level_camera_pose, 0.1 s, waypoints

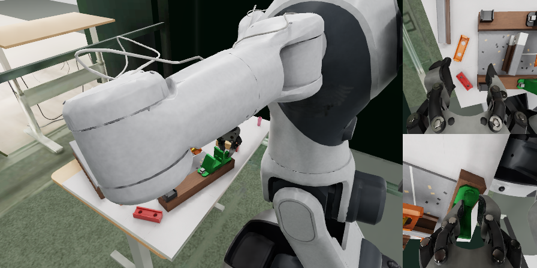R 98 622 722, 0 100 -1, 91 -1 -42, 23. L -214 482 591, -34 86 37, 75 0 67, 55. Camera 698, 0 60 80, 100 0 0
R525656430500600499591499458023 L446621398466586537575500567055

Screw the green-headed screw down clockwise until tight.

R524656431501600500596499473024 L447621398466586537575500566055
